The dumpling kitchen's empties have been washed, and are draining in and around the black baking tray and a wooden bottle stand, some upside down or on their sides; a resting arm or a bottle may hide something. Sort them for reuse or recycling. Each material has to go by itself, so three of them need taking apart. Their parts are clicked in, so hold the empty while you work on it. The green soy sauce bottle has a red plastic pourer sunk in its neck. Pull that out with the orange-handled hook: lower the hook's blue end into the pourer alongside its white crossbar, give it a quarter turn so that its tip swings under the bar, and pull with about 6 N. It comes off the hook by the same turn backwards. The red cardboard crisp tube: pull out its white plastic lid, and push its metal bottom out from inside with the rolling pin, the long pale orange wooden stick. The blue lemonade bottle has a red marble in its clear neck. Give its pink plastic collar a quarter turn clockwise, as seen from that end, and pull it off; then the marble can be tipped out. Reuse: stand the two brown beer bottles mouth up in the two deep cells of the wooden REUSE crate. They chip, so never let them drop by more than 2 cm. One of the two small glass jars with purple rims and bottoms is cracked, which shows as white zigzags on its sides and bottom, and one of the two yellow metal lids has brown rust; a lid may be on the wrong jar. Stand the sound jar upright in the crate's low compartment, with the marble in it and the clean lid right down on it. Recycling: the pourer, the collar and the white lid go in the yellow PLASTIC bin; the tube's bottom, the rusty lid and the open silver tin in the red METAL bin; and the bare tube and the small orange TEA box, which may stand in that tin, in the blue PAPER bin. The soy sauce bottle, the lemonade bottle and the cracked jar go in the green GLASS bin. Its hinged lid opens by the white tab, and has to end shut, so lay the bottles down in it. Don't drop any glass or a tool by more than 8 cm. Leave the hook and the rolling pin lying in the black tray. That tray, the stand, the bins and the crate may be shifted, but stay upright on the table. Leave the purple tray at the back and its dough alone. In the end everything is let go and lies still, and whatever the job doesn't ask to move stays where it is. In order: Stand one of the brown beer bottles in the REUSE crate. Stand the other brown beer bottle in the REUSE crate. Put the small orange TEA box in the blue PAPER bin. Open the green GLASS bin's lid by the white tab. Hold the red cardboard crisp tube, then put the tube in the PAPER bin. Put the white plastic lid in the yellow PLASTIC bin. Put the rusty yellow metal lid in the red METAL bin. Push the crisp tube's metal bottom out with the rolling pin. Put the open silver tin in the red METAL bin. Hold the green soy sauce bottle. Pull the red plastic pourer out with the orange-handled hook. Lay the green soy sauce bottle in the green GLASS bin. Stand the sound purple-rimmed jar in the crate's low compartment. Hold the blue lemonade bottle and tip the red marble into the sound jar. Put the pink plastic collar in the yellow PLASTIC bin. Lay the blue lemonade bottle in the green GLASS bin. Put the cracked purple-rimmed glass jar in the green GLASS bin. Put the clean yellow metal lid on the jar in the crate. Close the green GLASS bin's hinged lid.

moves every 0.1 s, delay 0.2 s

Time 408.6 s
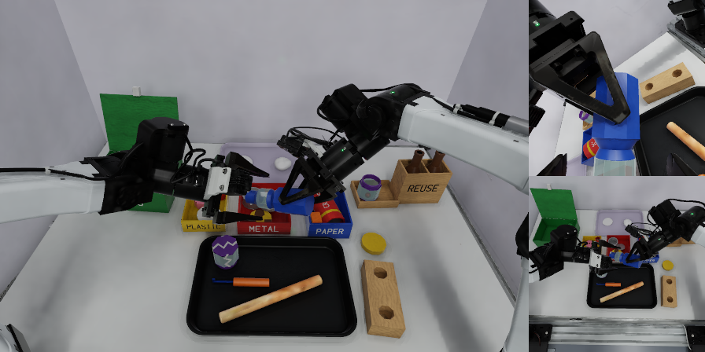C541 R510606355425561474456424452044 L500603357595532506485560421074

R500503502
R499503502
R499503501 L505501501
R499503501 L510502503501499501500
R500502502 L520504503502499502500
R500502502 L528509504
L530512504501499502500
L528514505
L520511506
L515506505501498500500
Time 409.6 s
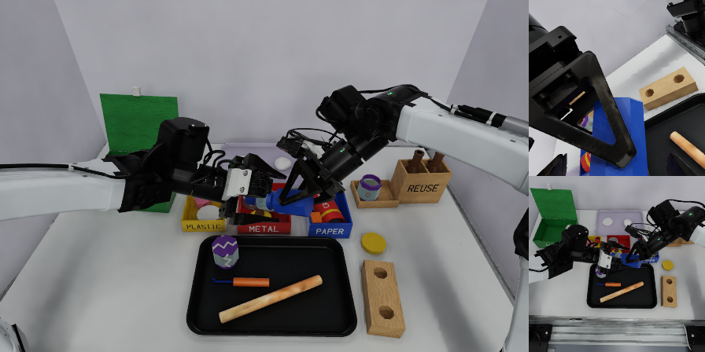C541 R510607356425561474455424453044 L508604356594533504482560422074

L508501505
L505498505502498499500
L503499504502498499500
L502500504
L502500504
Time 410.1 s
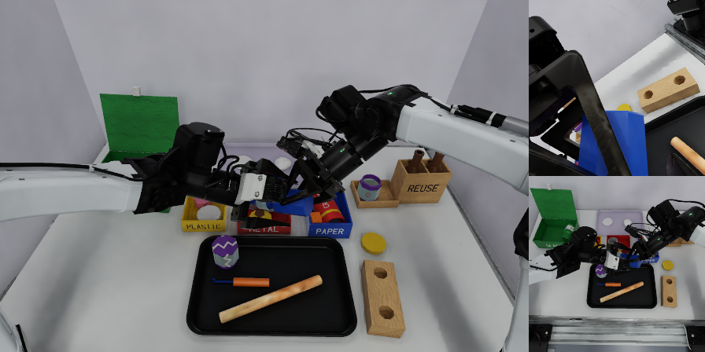C541 R510607356425561474455425452044 L512607357594534503481559422074

L502500504
L502501503502498500460
L501501502501499500460
L501502501500499500460
L501499499502501499460
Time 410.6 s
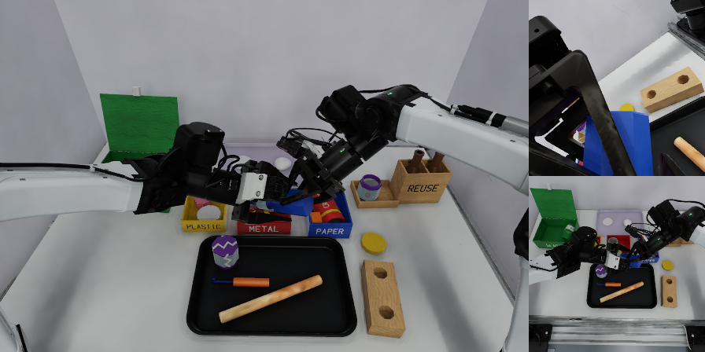C541 R510607356425561474455425452044 L512607358594534505483560422052

L501499499502501499460
L501499499502501499460
hold
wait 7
R500499499499500500524
R500499499499500500524
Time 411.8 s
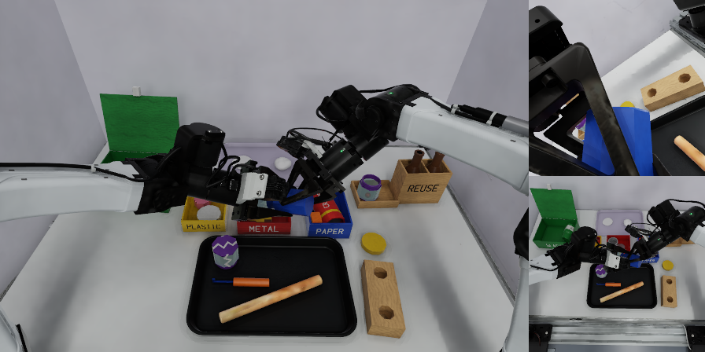C541 R511607356425561474455425451044 L513607358594534506483559421044

R500499499499500500523
L498502500
L497503500496499502490
R501502500 L497503500496499502490
R501502500 L497503499496499502490
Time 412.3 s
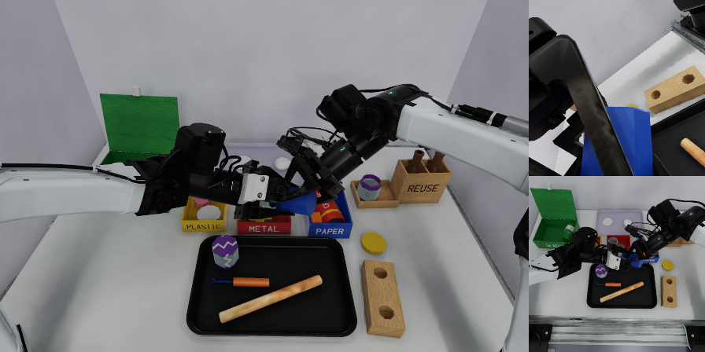C541 R510606356424560474456424453066 L514606358595532506483563424044

R501503500 L497503499496499502490
R502504499 L497503499496499502490
R503505498 L497503500497499501490
R503505497499499498500 L498501500
R511500496499498497500
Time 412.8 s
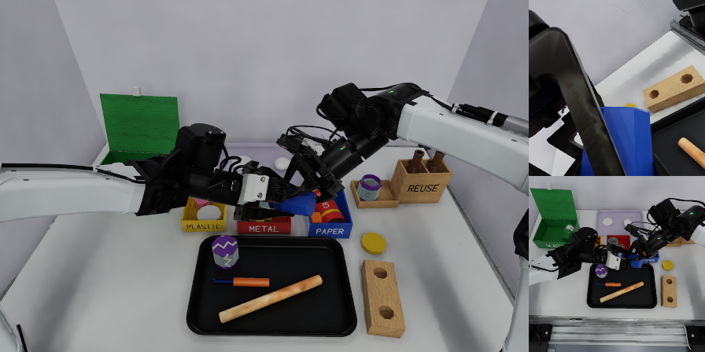C541 R510606356424560474456424453066 L513607358594533506483562423044

R518495496498497497500
R528488500498497496500
R536484504497498496500
R544487515502501493500
R548490522507503490500 L500498500
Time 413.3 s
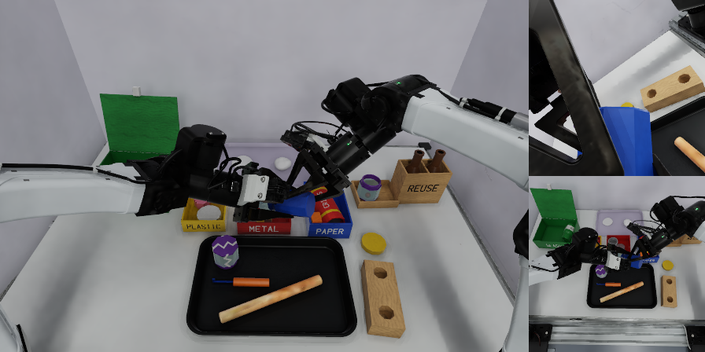C541 R514602356426561473456425451066 L513608357594534505483560422044

R554503523519509480500 L497499508498497500490
R559515522528515471500 L494501516495494500490
R575528503527518461500 L486511530490487501490
R588526490526519456500 L479520545486480502490
R593521485521519458500 L467529562481472502490
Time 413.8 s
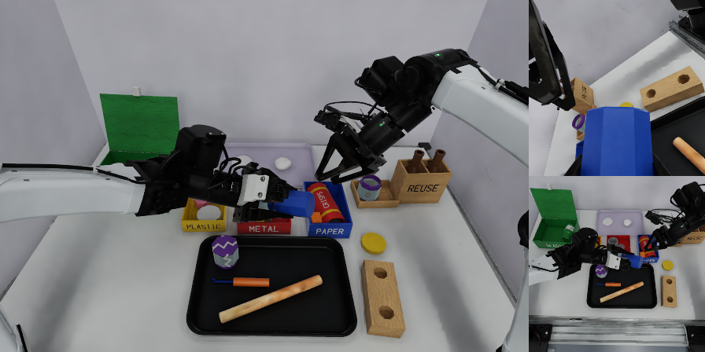C541 R531601365436576491439443445066 L513608358594534506484558420044

R592523484516518459500 L459534573478467502490
R579523489511516466500 L451533577476464500490
R568520491508514471500 L445531578475463498490
R550513494506511480500 L440520574476465495490
R537508495504509486500 L438510571476466493490
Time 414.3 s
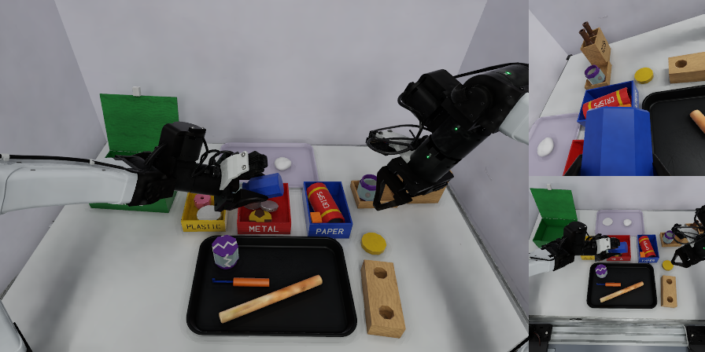C541 R559608357474595518415487448066 L498617379587541527512536408044

R521505495502506493500 L435504566476469492490
R510504496501504497500 L433500563476470491490
R507505496500503498500 L432496562477471490490
R506504497500503498500 L430494560478471490490
R506504497500503498500 L427501557479471490490
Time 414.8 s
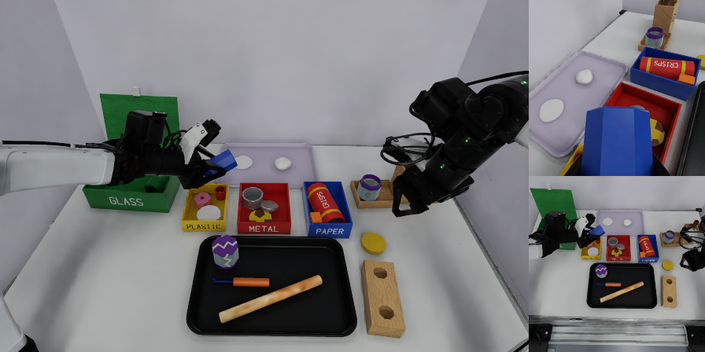C541 R567609356485596524412498452066 L471622402574547549552507415044

R506503497500503498500 L424508554479470490490
R507503497500503498500 L423519549479469491490
R507503497500503498500 L422526547479468491490
R506503498500503498500 L422534542481468492490
R505502499 L422539539483468493490
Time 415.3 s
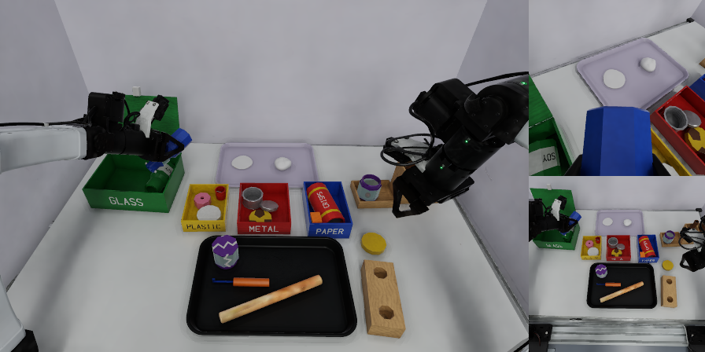C541 R567610356486596523412499453066 L442624421558553562579481442044

R503501500 L427545533486470495490
R502501500 L432549529489472497490
L446547523493477498490
L457542521497482500490
L471538517501488501490
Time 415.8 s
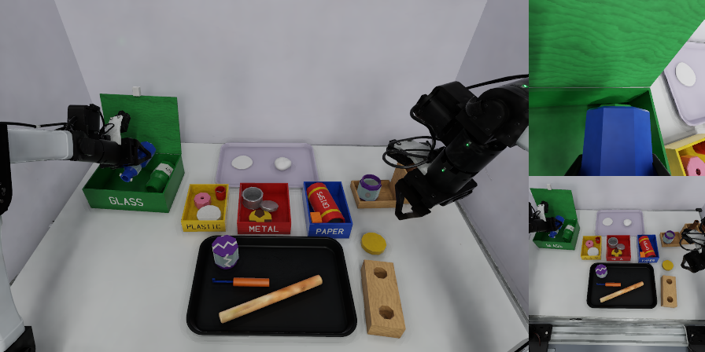C541 R569610356488596524411500455066 L415642430538565566592465481044

L480539513502493501490
L487538508501496501490
L490536506501497502490
L493524507502498502490
L494514509503499502490
